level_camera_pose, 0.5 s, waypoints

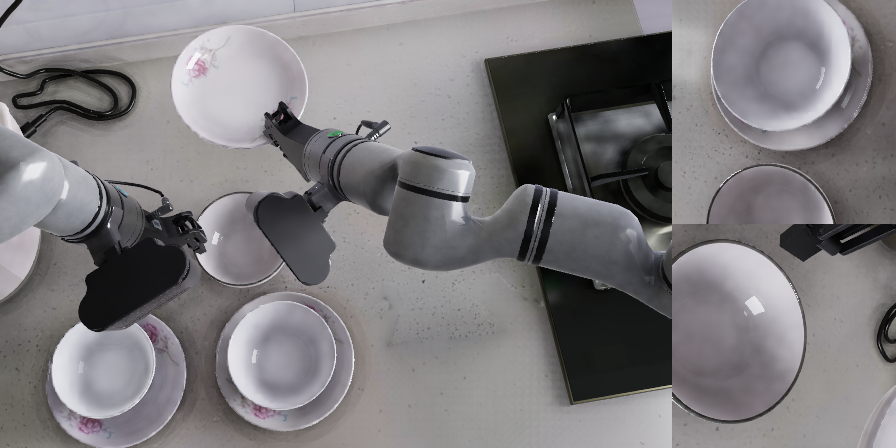R -67 845 380, -43 75 50, -48 -66 58, 2. L -165 840 243, 22 97 10, -88 24 -40, 34. Camera 938, 0 95 31, 100 0 0
R483711345457575550452434558002 L459710311522597510412524460034

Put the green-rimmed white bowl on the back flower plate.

R496707332454575547447434554000 L460717312522597510412524460034
